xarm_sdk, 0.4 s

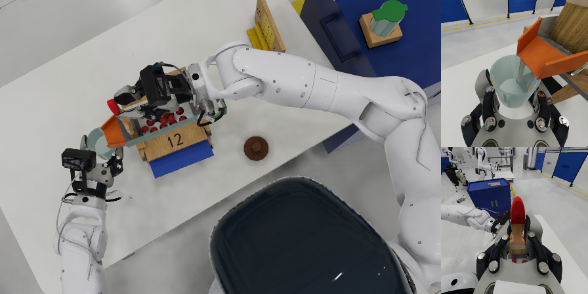R 519 62 401, 29 95 -7, 96 -29 1, 26. L 547 138 190, 73 -66 -19, -67 -74 5, 75. Camera 195 47 1314, 16 -11 -98, -56 -83 0
right.set_servo_cartesian([519.0, 62.1, 401.3, 172.0, -86.1, 81.1])
right.set_gripper_position(190)
left.set_servo_cartesian([547.2, 138.1, 190.2, 165.4, -78.9, -27.6])
left.set_gripper_position(550)

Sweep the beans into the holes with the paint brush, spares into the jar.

right.set_servo_cartesian([511.2, 28.1, 389.7, 173.5, -86.2, 79.6])
right.set_gripper_position(0)
left.set_servo_cartesian([547.3, 138.1, 190.4, 165.6, -78.8, -27.8])
left.set_gripper_position(257)
